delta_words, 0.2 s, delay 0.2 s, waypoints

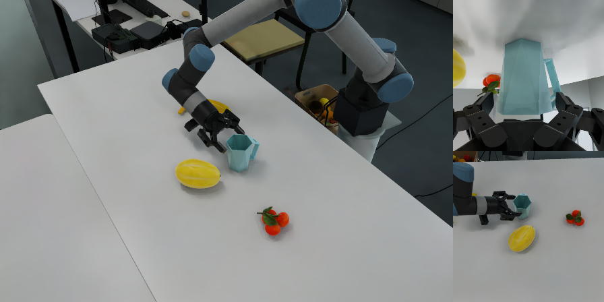R 22 868 932, 69 44 -58, 65 -2 76, 85. Camera 955, 0 70 72, 100 0 0

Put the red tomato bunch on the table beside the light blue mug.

R right 7 up 82 near 41 tipnear 1 ccw 11 tipleft 10 open 1
